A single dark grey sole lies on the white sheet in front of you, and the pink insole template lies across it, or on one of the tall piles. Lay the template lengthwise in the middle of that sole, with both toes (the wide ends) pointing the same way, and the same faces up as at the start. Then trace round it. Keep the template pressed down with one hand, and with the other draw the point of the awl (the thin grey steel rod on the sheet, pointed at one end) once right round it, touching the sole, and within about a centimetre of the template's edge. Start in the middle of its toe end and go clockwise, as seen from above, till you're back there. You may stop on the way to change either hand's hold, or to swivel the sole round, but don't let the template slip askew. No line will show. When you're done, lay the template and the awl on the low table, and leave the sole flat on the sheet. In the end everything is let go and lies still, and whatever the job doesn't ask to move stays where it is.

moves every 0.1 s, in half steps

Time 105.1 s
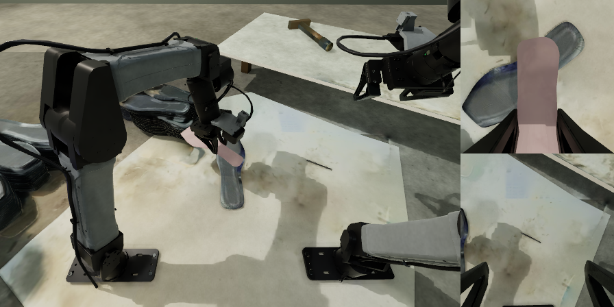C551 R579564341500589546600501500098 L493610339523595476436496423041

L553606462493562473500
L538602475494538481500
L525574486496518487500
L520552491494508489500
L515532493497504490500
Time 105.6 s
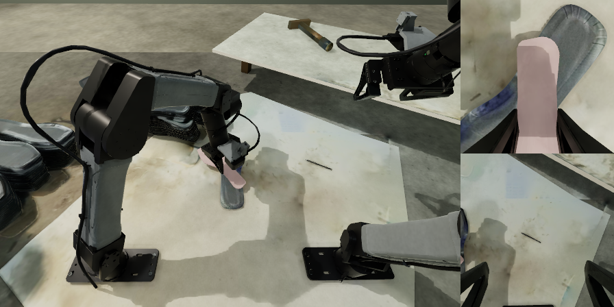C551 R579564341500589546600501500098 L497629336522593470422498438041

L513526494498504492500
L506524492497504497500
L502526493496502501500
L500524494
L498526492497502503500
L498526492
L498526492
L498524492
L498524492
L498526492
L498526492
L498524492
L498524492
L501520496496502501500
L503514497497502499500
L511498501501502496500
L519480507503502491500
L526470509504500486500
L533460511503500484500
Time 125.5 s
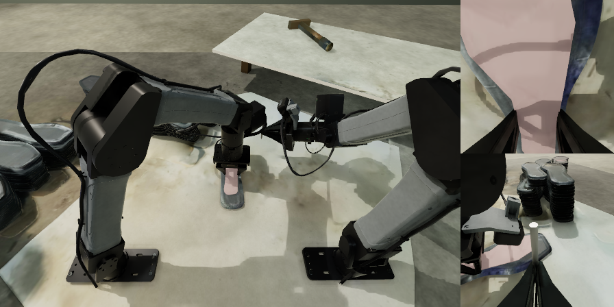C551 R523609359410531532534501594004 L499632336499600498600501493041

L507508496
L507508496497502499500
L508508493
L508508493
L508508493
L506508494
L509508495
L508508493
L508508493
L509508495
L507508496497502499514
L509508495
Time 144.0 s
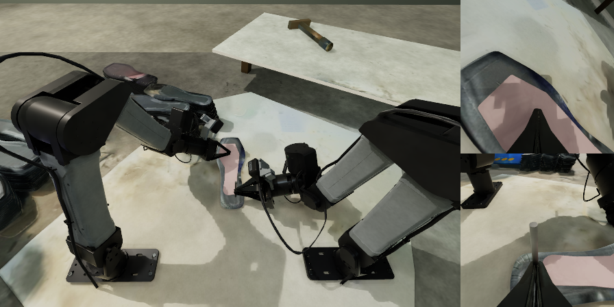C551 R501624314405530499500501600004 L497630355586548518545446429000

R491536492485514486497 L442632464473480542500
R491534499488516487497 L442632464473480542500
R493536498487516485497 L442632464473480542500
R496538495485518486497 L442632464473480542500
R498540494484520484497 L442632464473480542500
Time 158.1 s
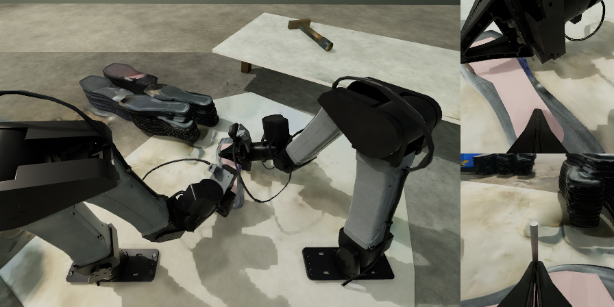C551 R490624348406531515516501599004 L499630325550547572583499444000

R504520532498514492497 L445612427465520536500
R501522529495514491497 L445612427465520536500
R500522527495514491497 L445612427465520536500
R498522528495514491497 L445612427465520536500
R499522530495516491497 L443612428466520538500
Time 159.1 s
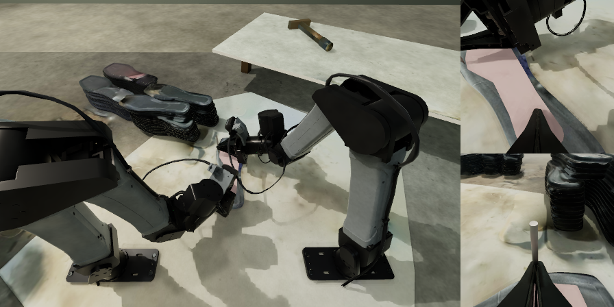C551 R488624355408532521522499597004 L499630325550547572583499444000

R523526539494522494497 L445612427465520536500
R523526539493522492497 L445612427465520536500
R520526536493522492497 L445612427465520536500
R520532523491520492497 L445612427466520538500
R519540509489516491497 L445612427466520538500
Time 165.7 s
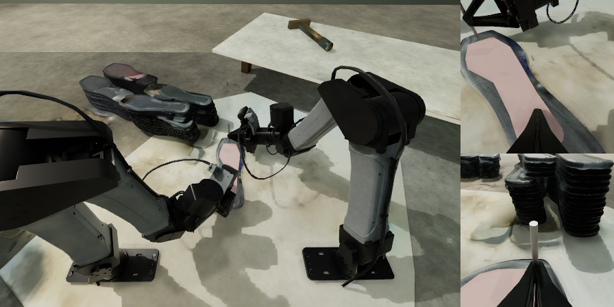C551 R497624368410530531532500595004 L499630325550547573583499444000

R564580490477524480497 L445612427465520536500
R558580492477524482497 L445612427466520538500
R554580493477524482497 L445612427466520538500
R554580491477524482497 L445612427465520536500
R552580492477524480497 L445612427465520536500
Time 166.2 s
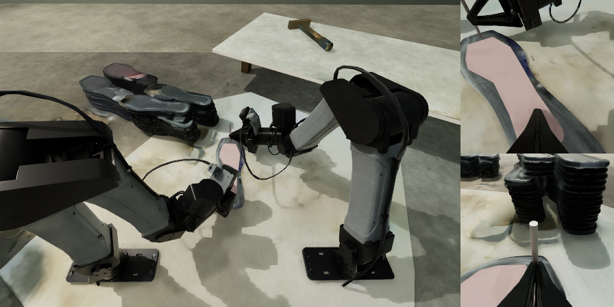C551 R498624368410530531533500595004 L499630325550547573583499444000

R552580492477524480497 L445612427466520538500
R552580492477524480497 L445612427466520538500
R552580492477524480497 L445612427465520536500
R552580492477524480497 L445612427465520536500
R548570491478520484497 L445612427465520536500
R541560491481516487497 L445612427465520536500
R533542492484512490497 L445612427466520538500
R526528490489510493497 L445612427466520538500
R522506489494506494497 L445612427465520536500
R519488488497504497497 L445612427465520536500
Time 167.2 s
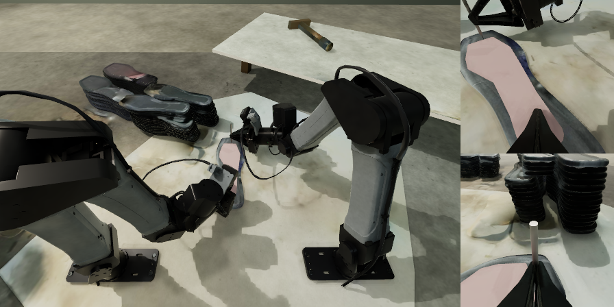C551 R499624368410531531533501595004 L499630325550547573583499444000

R540462487500506494497 L445612427465520536500
R556436486506508494497 L445612427466520538500
R593412489519514486497 L445612427466520538500
R616406488527520479497 L445612427465520536500
R635408489531528467497 L445612427465520536500
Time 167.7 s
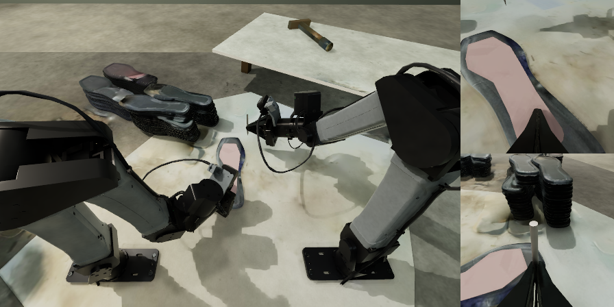C551 R515610366416537540541495591004 L499630325550547573583499444000

R643412494537534459497 L445612427466520538500
R649418499537536451497 L445612427465520536500
R655426499534538447497 L445612427465520536500
R656432501529536445497 L445612427466520538500
R659426506528532443497 L445612427466520538500
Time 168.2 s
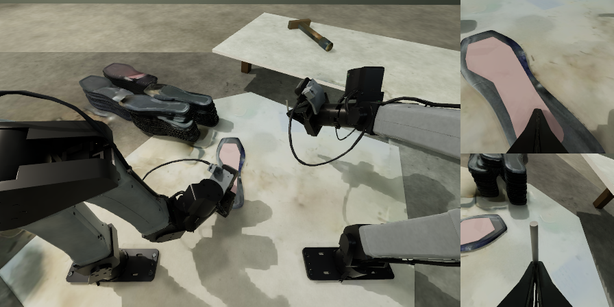C551 R545594364439549562555469578004 L499630325550547573583499444000

R662434507521530441497 L445612427465520536500
R665444504514528439497 L443612428465520536500
R667454504505526437497 L445612427466520538500
R668456501502524439497 L445612427466520538500
R671460502495524439497 L445612427465520536500
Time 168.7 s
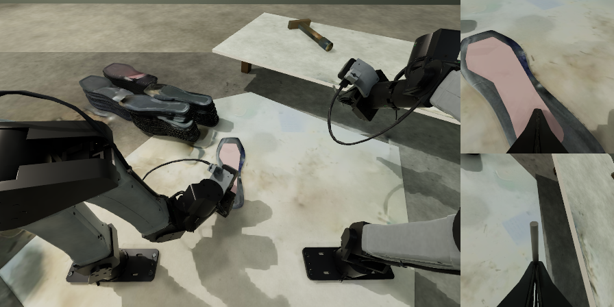C551 R577581364472562573555448565004 L499630325550547573583499444000

R673472502489524438497 L445612427465520536500
R674478499480524437497 L445612427466520538500
R677480496476524436497 L443612428466520538500
R681484495469524434497 L445612427465520536500
R684488492462524434497 L445612427465520536500
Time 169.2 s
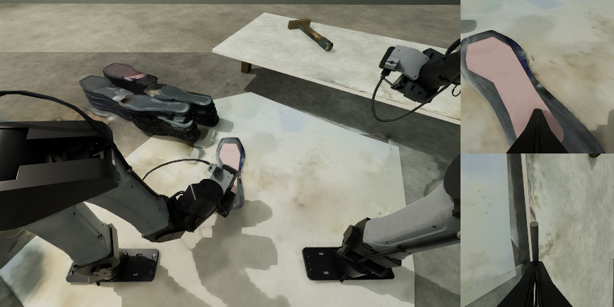C551 R611574367507574567543437564004 L499630325550547573583499444000

R684498490452524435497 L445612427466520538500
R684502490446524435497 L445612427465520536500
R669524497444520442497 L445612427465520536500
R656540501443518451497 L445612427466520538500
R615556499454516466497 L443612428466520538500
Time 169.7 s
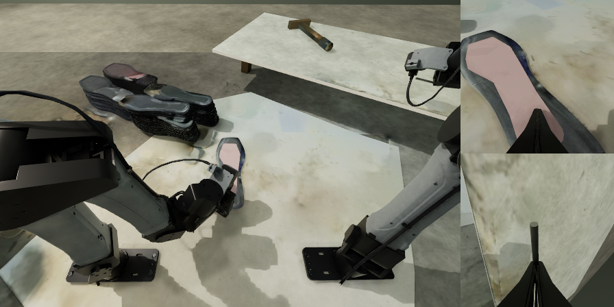C551 R642576371538582543531445578004 L499630325550547573583499444000

R585562498467512477497 L445612427465520536500
R546550487481508487497 L445612427465520536500
R527534485491506492497 L445612427466520538500
R512540479491506497497 L445612427466520538500
R505550475486506502497 L445612427465520536500
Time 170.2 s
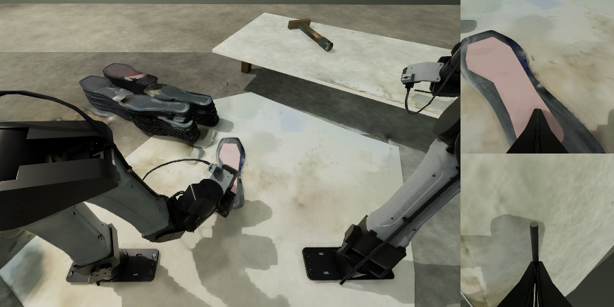C551 R648585373543583535529450581004 L499630325550547573583499444000

R504546473486506502497 L445612427465520536500
R502548474484504503497 L445612427466520538500
R502548474485504505497 L445612427466520538500
R503542478487504504497 L445612427465520536500
R503538478486504502497 L445612427465520536500
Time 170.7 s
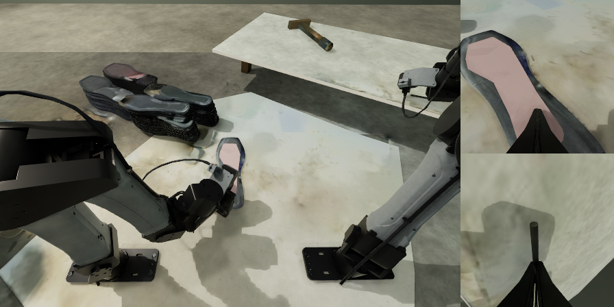C551 R648588372542584534530452583004 L499630325550547573583499444000

R505538477486504502497 L443612428466520538500
R505538477486506502497 L445612427465520536500
R503538478486506502497 L445612427465520536500
R503538478486506502497 L445612427466520538500
R505538477486506502497 L445612427466520538500
R503538478486504502497 L445612427465520536500
R505538477486504502497 L445612427465520536500
R503538478486506502497 L445612427466520538500
R505538477486506502497 L445612427466520538500
R505538477487506504497 L445612427465520536500
R503538478486506502497 L445612427465520536500
R504538480486506502497 L445612427466520538500
R505538477486504502497 L445612427466520538500
R505538477486504502497 L445612427465520536500
R503538478487506504497 L445612427465520536500
R503538478487506504497 L445612427466520538500
R503538478487506504497 L445612427466520538500
R505538477486506502497 L445612427465520536500
R505538477486506502497 L445612427465520536500
R503538478486506502497 L445612427465520536500
R503538478486506502497 L445612427466520538500
R505538477486506502497 L443612428466520538500
R505538477486506502497 L445612427465520536500
R505538477486506502497 L445612427465520536500
R505538477486506502514 L451606432467520534500
R503538478486506502505 L459598436468520531500
R505534477488506502508 L467584441473518527500
R505532475486506502505 L475572449478516522500
R507508481491506499505 L485556459480514517500
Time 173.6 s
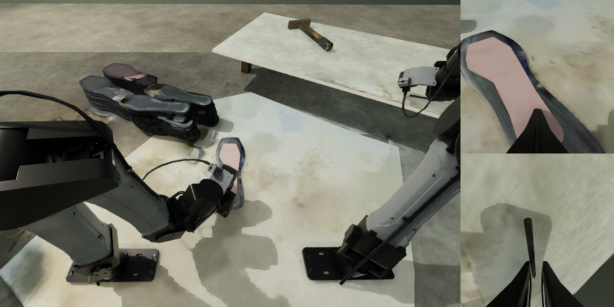C551 R648588373542583535529451582014 L499630325550547573583499444000

R509486482496506495500 L494542466485512511500
R508472487499506492500 L504520473490512503500
R507458489501506491500 L515504483493510498500
R498450488501504496500 L521486487496508495500
R492444488501504497500 L530464495500506487500
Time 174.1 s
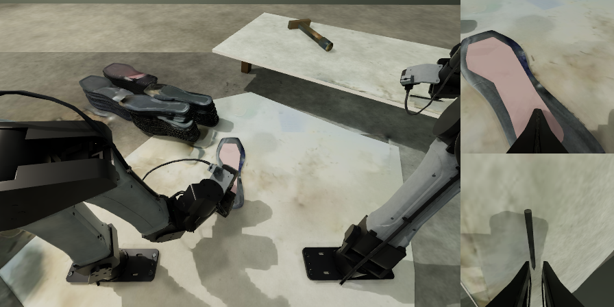C551 R648585372543584534529452582015 L499630325550548573583499444000

R478448478505508503500 L532446496501506485500
R466454465507512510500 L535434497503506482500
R431454446516522518509 L535420499505506482500
R399448433528530521509 L539406502506508479500
R369458430531536524509 L527400504507506481500
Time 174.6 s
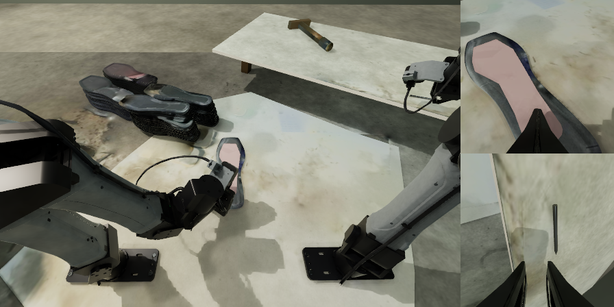C551 R638581362539586532542452577024 L498626324549550571582500443000

R350474443533536523505 L514398506505506484500
R343496453531534524507 L494392506503504489514
R344512453527536525500 L478384511503502491506
R350518451524536524506 L466378517501496496513
R355518452524538522500 L456382520497494499510
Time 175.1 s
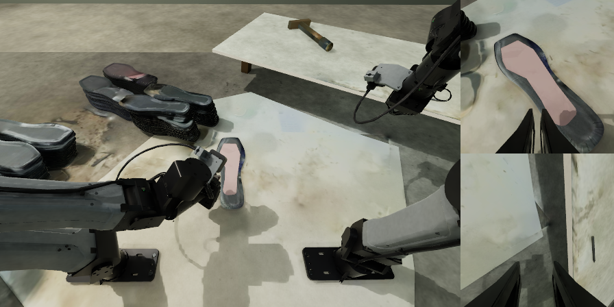C551 R604582353530587540560450563035 L487616324540560569584506446013

R361520452521538519505 L452376526497492499526
R364522455521540519500 L450370528497490497519
R370528453521542519505 L448366529496490495526
R372532453518544517500 L444368528496492493518
R376534453520544517505 L439374526495492491527
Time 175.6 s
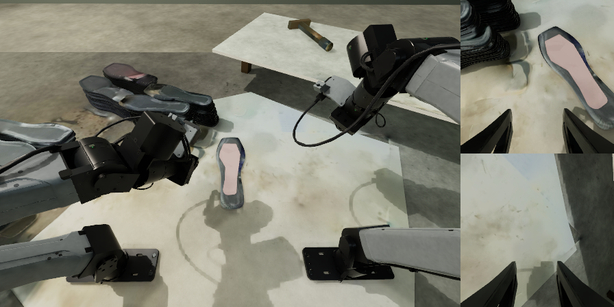C551 R571589346523586545572454551042 L468601328521573565590511458058

R379536456520546517500 L436380524493494492519
R384536457521546519506 L434386523491492490530
R383538462523548520500 L433388526489492491521
R384548464521548521506 L440400523484492490516
R384552465521546521500 L447408523482490489507
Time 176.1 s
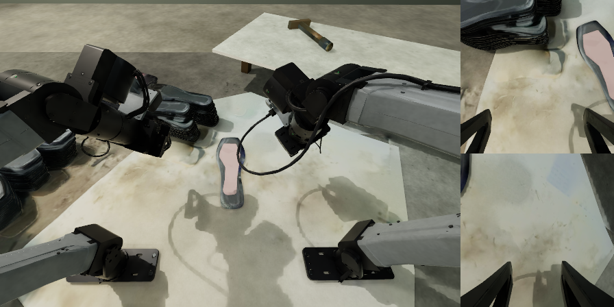C551 R540598337519585548584460537051 L447587332507585552596508473096

R384552472524546524500 L470424518487492485500
R380552477526546528500 L486436517495494485500
R381556481527546533500 L505450509504500486500
R378552484531546538500 L511456507508504487500
R389550489533546546500 L513458507511506488500
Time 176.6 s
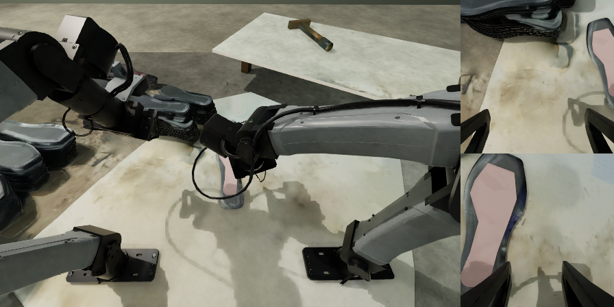C551 R512613331513583553595474516052 L442583334506590543598504479098

R401552492533546550500 L513460507512504490500
R440542496526540542500 L513460507514504491500
R475538495520532529500 L512460505514504491500
R502522499513524515500 L512460505514504491500
R509508501510514505500 L512462505512504492500
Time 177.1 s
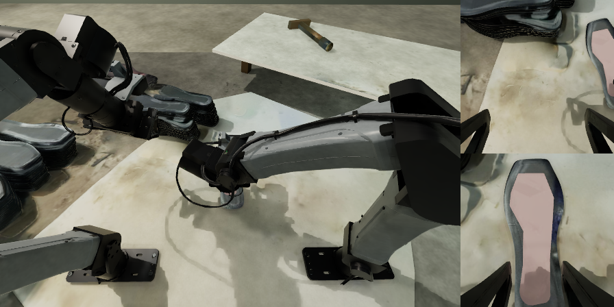C551 R499621330503580560600499497052 L442583334507590543598503479098

R511502503510510499500 L512460505514504491500
R511500503510506497500 L512460505514504491500
R513500500510504497500 L512460505514504491500
R511500501509504495500 L512460505514504491500
R511500501507504496500 L512460505514504491500
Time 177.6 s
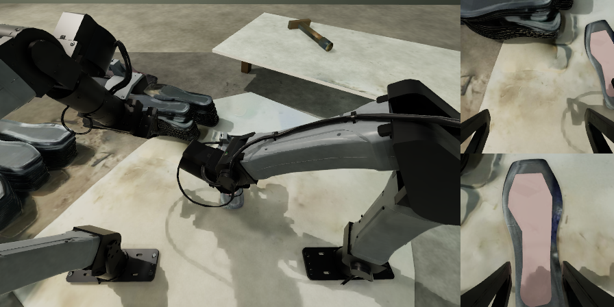C551 R499622330503579561600500495052 L443582335508590544598502478098

R511498501507502496500 L509466503513504494500
R511498501507502496500 L506476500509502495500
R511498501507502496500 L504486501
R511498501507502496500 L504492501
R511498501507502496500 L503492501
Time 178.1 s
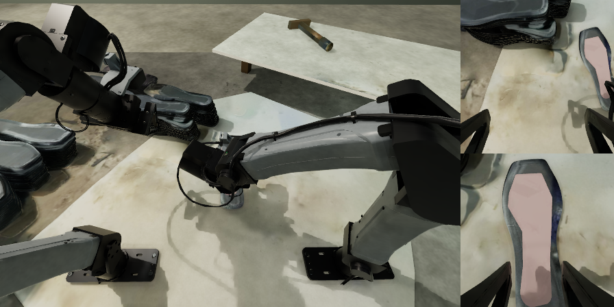C551 R499622330503579561600500494052 L443579335510588547597501478098

R511498501507502496500 L503492501
R509498501507502496500 L503492501
R504496501506502498500 L503492501
L503492501
L503494501
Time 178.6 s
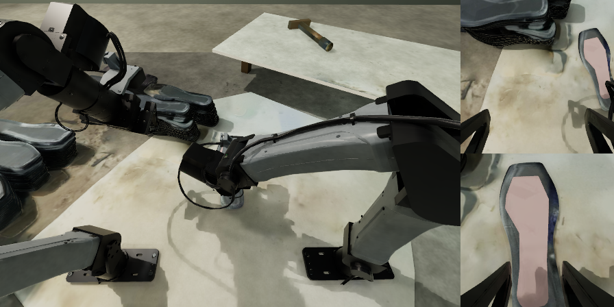C551 R500621330505578563600498494052 L444578335510588547597501478098

L503496501
hold
hold
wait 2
R500504500
R498506501
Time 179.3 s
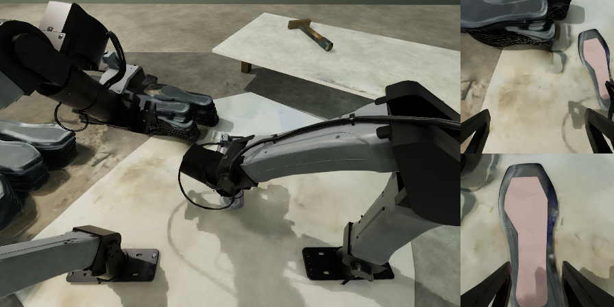C551 R500622330506577563600498493052 L444578335510587548597501478098

R496514501502498499500
R494522502
R496532501
R498538501
R499538498
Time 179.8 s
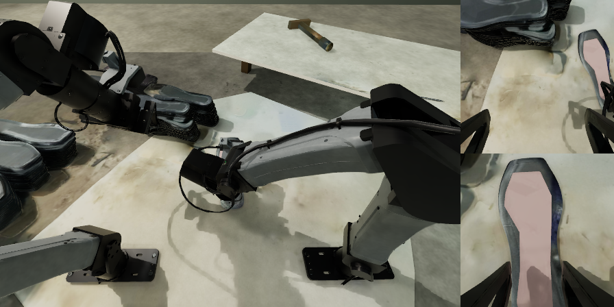C551 R499626330505576565600499494052 L444578335510587548597501478098

R501538497
R502538493494496495500
R503540491492496494500
R503540484488496495500
R504540480484494497500
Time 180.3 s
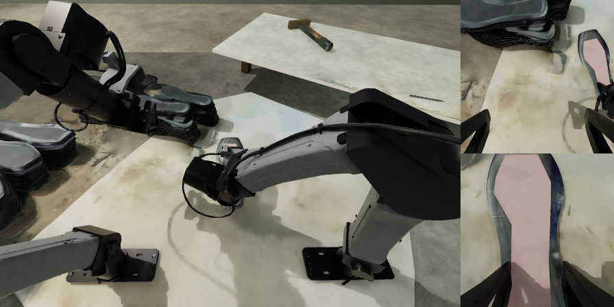C551 R500631329506577564600497494052 L444578335510587548597501478098

R500532481484494497500
R500532481484494497500
R500532481484494497481
R500532481484494497481
R505532482484496495490
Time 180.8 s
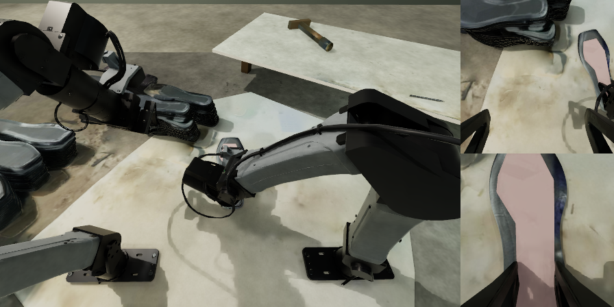C551 R500632329505577563600498494038 L444578335510587548597501478098

R507532483484496495495
R505530484486496496495
R505530484486496496495
R507530483486496494505
R507530483486496494500
R505530484486496494500
R505530484486496496500
R506530486486496496500
R507530483486496494500
R507530483486496494500
R507530483486496494500
R506530486486496496500
R506530486486496496500
R507530483486496494500
R501518489489496497500
R494506494492496501500
R489486504497498505500
R483466514501500510500
R483440518502502512500
R484414522502502514500
R491372524501504516500
R501344529500508519500
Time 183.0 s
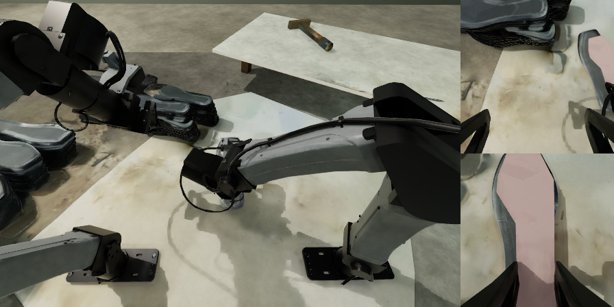C551 R501622329507579561600496493038 L444578335510587548597501478098

R522330537498510520500
R542332541497512518500
R567344546496510514500
R581354550497508511500
R597368553497506511500
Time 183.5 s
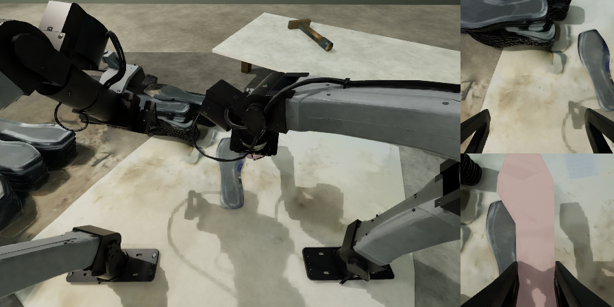C551 R517595337512582556598497482038 L444578335510587548597501478098

R604378555499504511500
R612388557503502510500
R615396558504500507500
R620408561506498505500
R621416562506498505500
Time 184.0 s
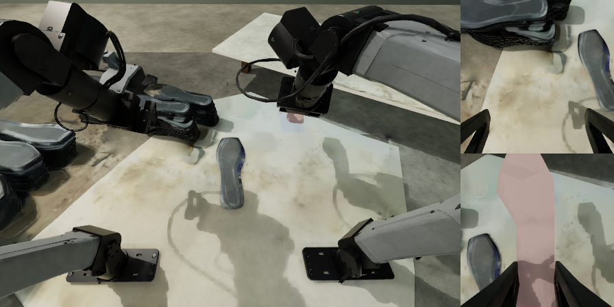C551 R543579350517583553596499471038 L444578335510587548597501478098

R624428566505498503500
R622432568507496502500
R625442571508498499500
R625452576510498499500
R628456579511498496500
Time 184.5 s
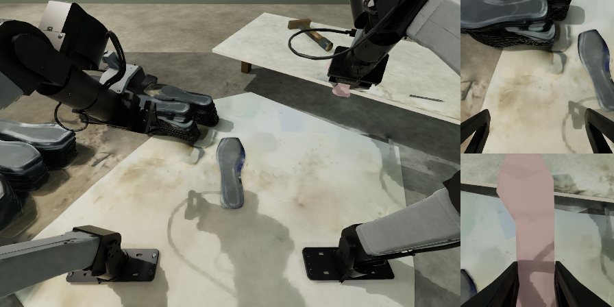C551 R573570364522582553592500462038 L444578335510587548597501478098

R630458578513500496500
R630466580513502494500
R633472582515502493500
R630484587515500493500
R630492587513500494500
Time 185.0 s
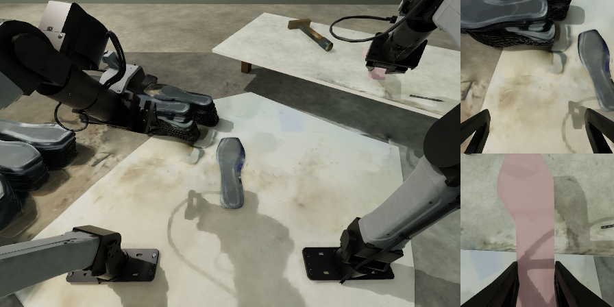C551 R603569381531578555588498453038 L444578335510587548597501478098

R620510588511498494500
R614524588510496497500
R588532571508496498500
R568532556508496499500
R535514531510496499500
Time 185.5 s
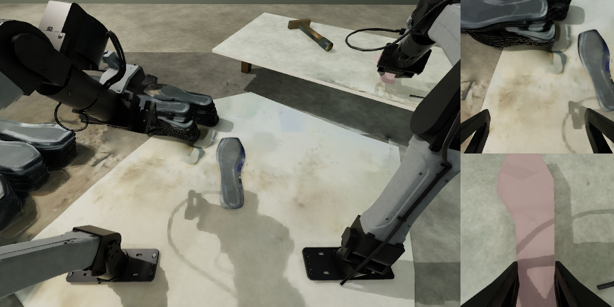C551 R622581395534577554587496451038 L444578335510587548597501478098

R520498517512496498500
R510502505508496499500
R505514496501496502500
R505512494499496504500
R505516496499498504500
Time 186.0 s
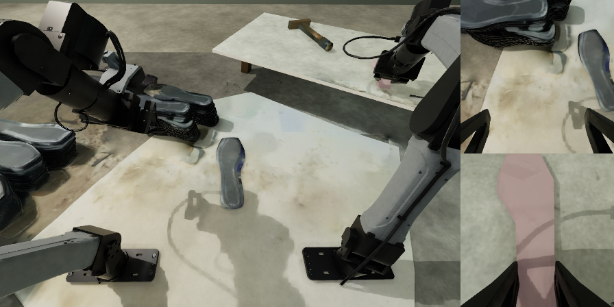C551 R623587395533578554588496452038 L444578335510587548597501478098

R505516496499498504500
R506516498499498504500
R506512498
R506510498
R506510498
R506510498
R506510498
R506510498
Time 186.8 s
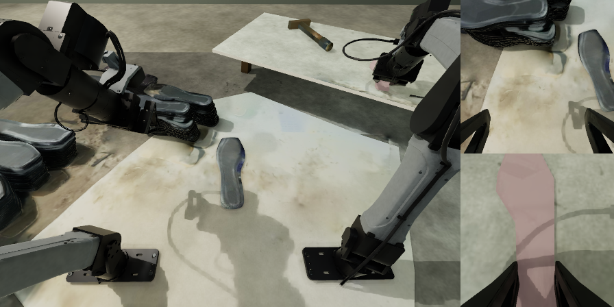C551 R623588395532578553588497452038 L444578335510587548597501478098

R506508498
R506508498
R506508498
R506508498
R506508498
R506508498
R506508498
R506508498
R506508498
R506508498
R504508499
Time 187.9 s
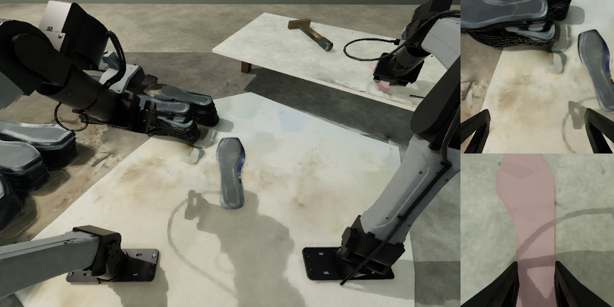C551 R623588395530578554588498453038 L444578335510587548597501478098

R504506499
R502506499
R502506499
R502506499
R504506499
R504506499
R502506499
R502506499
R502506499498500501514
R502506499498500501509
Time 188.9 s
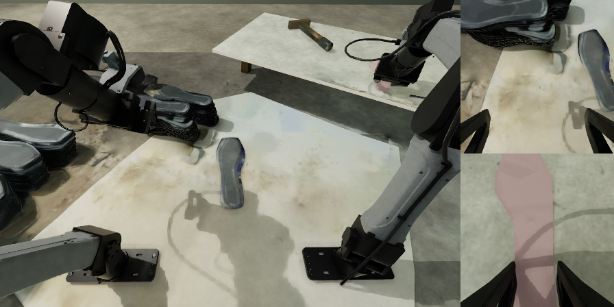C551 R624588395530578554588499453046 L444578335510587548597501478098

R500506500
R494506502
R494506502
R494506502
R496506501
R497500503499500498514
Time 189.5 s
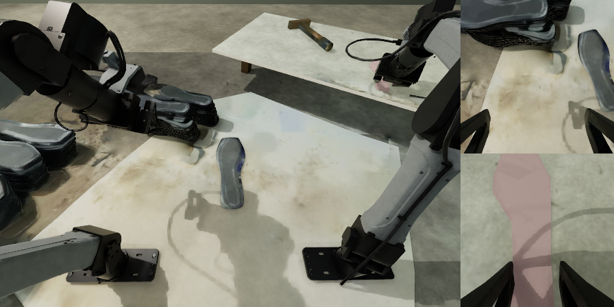C551 R624588395530578554588499453050 L444578335510587548597501478098

R499494503501500497514
R498474507505500496507
R497452511511498494500
R497438509513498494500
R494424506515500493500
